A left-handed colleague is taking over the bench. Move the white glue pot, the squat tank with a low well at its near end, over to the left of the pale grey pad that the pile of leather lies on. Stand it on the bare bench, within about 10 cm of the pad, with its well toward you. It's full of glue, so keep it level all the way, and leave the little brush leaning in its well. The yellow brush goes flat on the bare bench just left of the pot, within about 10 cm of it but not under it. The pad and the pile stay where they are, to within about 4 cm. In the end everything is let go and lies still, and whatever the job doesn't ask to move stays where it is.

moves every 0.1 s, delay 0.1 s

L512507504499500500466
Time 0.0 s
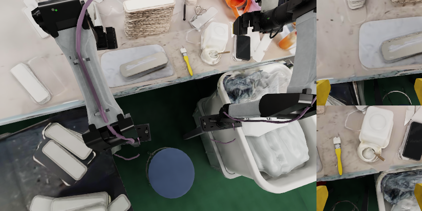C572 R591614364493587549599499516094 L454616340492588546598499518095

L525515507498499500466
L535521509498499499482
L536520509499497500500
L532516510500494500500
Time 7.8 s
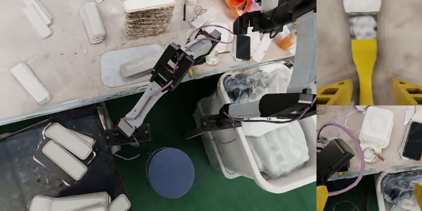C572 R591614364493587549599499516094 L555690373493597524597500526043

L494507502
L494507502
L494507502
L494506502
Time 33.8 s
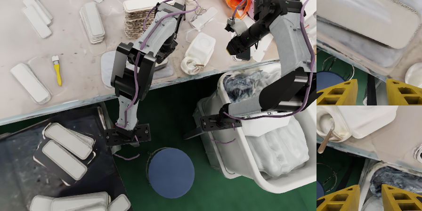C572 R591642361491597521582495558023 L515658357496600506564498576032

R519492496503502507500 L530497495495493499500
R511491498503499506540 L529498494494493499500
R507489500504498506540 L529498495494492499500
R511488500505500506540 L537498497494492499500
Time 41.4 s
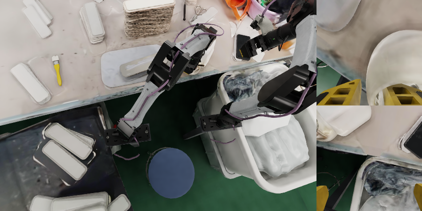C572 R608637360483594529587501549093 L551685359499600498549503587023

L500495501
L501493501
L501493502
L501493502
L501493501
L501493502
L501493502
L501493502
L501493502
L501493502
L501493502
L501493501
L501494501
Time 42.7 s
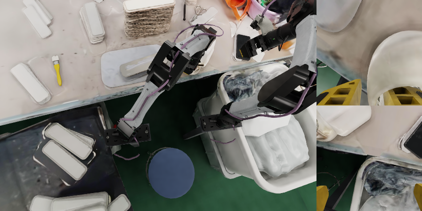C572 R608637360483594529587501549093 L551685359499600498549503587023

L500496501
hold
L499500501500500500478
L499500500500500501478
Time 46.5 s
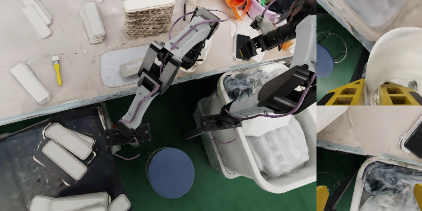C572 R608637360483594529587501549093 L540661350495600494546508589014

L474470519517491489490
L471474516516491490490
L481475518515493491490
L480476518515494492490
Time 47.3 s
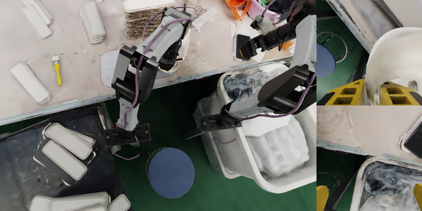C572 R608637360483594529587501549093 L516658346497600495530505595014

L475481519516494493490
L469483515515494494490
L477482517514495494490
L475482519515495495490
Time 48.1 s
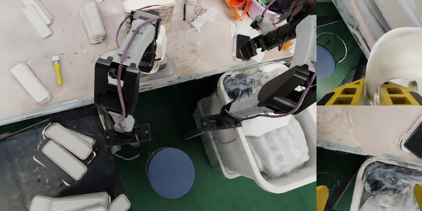C572 R608637360483594529587501549093 L494658342499600495515505599014

L471485518515496497490
L465486516515496497490
L472485518515496497490
L471486518515496498490
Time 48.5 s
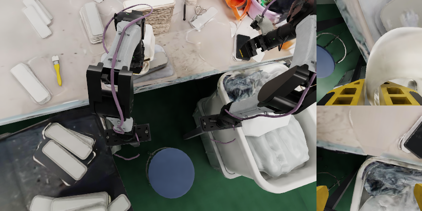C572 R608637360483594529587501549093 L484658340500600495507505600014

L469487518514497499490
L463488516514496499490
L470488518514497499490
L468488517514496500490
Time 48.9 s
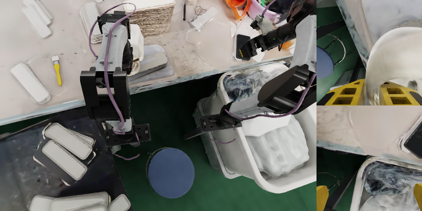C572 R608637360483594529587501549093 L473658339500600495500505600014

L466487517515497500490
L460488516515496500490
L467488517515497500490
L466488518515497501490
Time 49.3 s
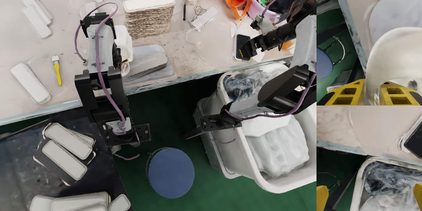C572 R608637360483594529587501549093 L462658336501600495492505600014

L463488518514497502490
L458489518514496502490
L464489520514497502490
L461489522514496503490
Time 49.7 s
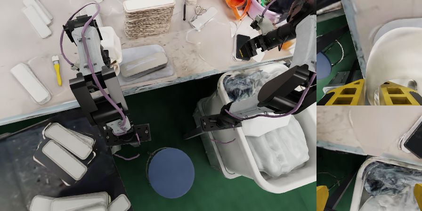C572 R608637360483594529587501549093 L452658333502600495485505599014

L458490524514497503490
L451489524514496504490
L458488525515497504490
L456490525515499505490
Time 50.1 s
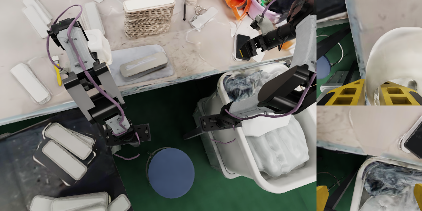C572 R608637360483594529587501549093 L442659331503600494478507597014

L454493524515502505490
L448496523514502504490
L456495524514502505490
L458502525515502506490
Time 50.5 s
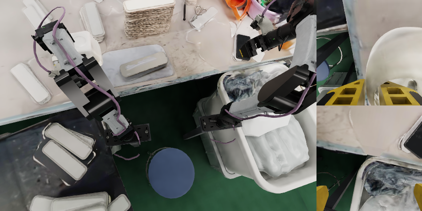C572 R608637360483594529587501549093 L432661329504600494476507597014

L462507525515503506490
L463510525515504505490
L467514524514503505490
L472514523513502505490
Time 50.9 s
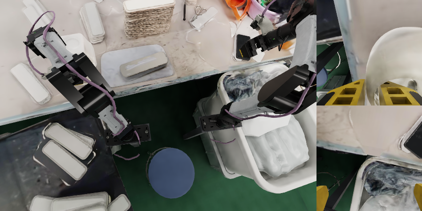C572 R608637360483594529587501549093 L424666329503600495476505597014

L479512523513502504490
L481510523513502504490
L482508522513502504490
L483506522513501504490
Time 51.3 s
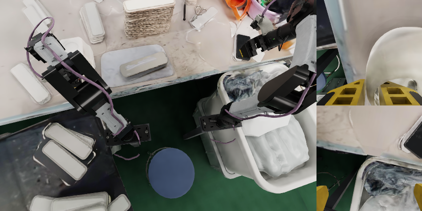C572 R608637360483594529587501549093 L421672329503600496477505597014

L484502523513501504490
L485502523512501504490
L485502523512501504490
L486502522512500504490
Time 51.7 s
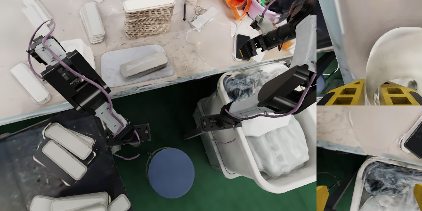C572 R608637360483594529587501549093 L420674329502600496478504597014

L486502521512500503490
L486501521512500503490
L486499521512500504490
L486497521512500504490
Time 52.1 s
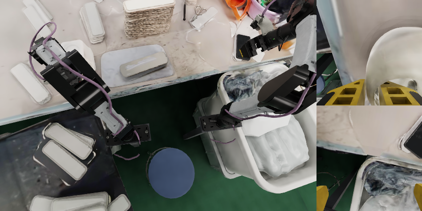C572 R608637360483594529587501549093 L420676329502600496478504597014

L487496521512500503490
L486495521512500503490
L487495521512500503490
L487495521512500504490
L487495522512501504490
L487495522512501503490
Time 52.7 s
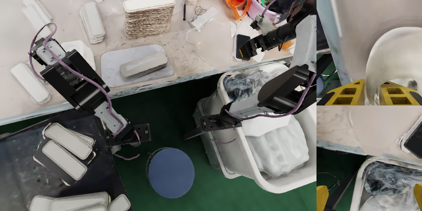C572 R608637360483594529587501549093 L420677329502600496478504597014

L487494522512501503490
L487494522512500503490
L487502522513500504490
L487510522513500504490
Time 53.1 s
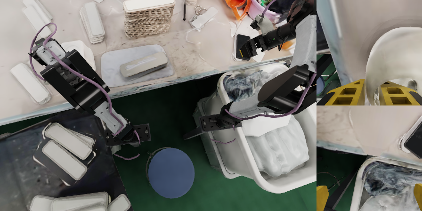C572 R608637360483594529587501549093 L420677329502600497478504597014

L487515522513500504490
L487516522513500504490
L485512524514500505490
L484508525514500505490
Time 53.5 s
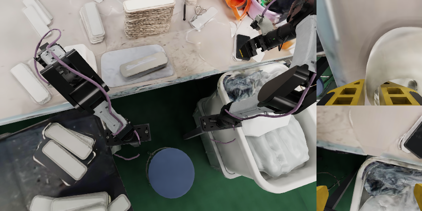C572 R608637360483594529587501549093 L421683328502600497478503598014

L486505518510500504490
L487506512507500503490
L488508507505500502490
L489509502502500502490
L489509502503500502514
L490509503503500502511
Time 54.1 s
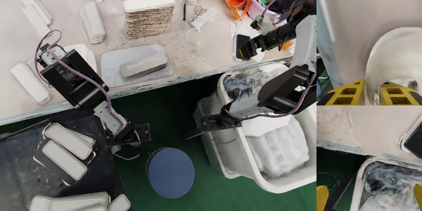C572 R608637360483594529587501549093 L420683329502600498478502598014

L490509504503500501509
L494509503
L494509503
L494509503
L497504500
L500500497
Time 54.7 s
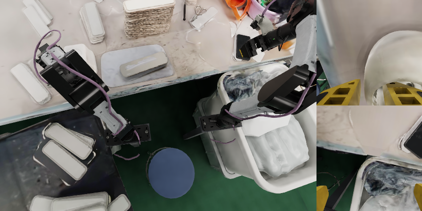C572 R608637360483594529587501549093 L419683329501600500478501598024

L500490497
L500479497
L501460496
L502445494500500501500
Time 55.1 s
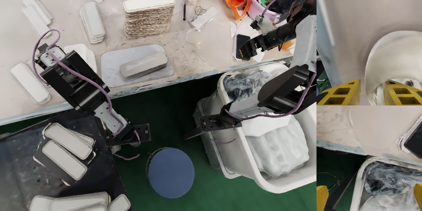C572 R608637360483594529587501549093 L419681329500600501478499598024

L503436490498500505500
L506435484495500509500
L508446480492499509500
L508456480491499508500
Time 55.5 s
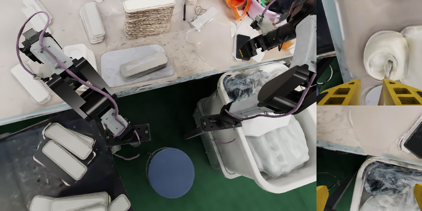C572 R608637360483594529587501549093 L417662329490599504479494598024

L507469482491499506500
L505476484492499505500
L504481487494499504540
L503483490496499504540
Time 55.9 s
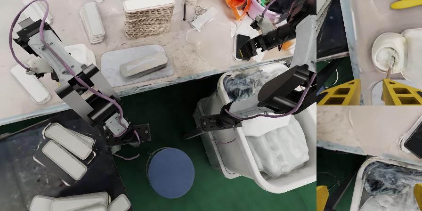C572 R608637360483594529587501549093 L418652325483599498479498598033

L502488493497499503540
L502491495498499502532
L502494496498499501522
L501494497499499501507
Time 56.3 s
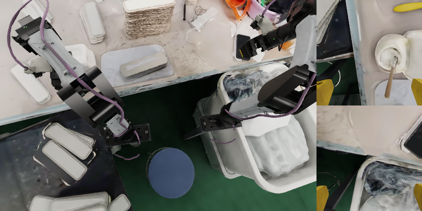C572 R608637360483594529587501549093 L418650324481598496479500598091

L501494498
L501494498
L501494498
L501494498
L501494498
L501494498
L501495498
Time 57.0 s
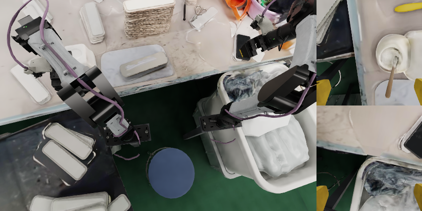C572 R608637360483594529587501549093 L419649324481598495478500598094

L501497499
hold
hold
hold
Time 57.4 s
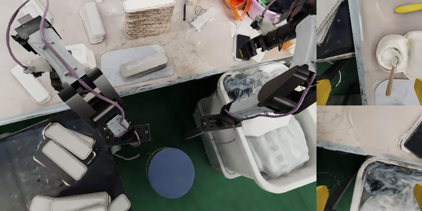C572 R608637360483594529587501549093 L419648323481598495478501598094

hold
hold
hold
hold
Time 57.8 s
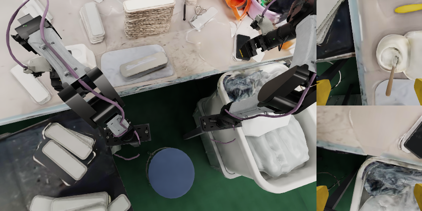C572 R608637360483594529587501549093 L419648323481598495478501598094

hold
hold
hold
hold
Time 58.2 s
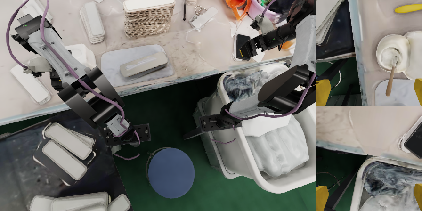C572 R608637360483594529587501549093 L419648323480598495478501598094

hold
hold
hold
hold
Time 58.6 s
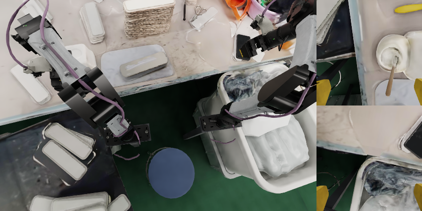C572 R608637360483594529587501549093 L419648323480598495478501598094

done
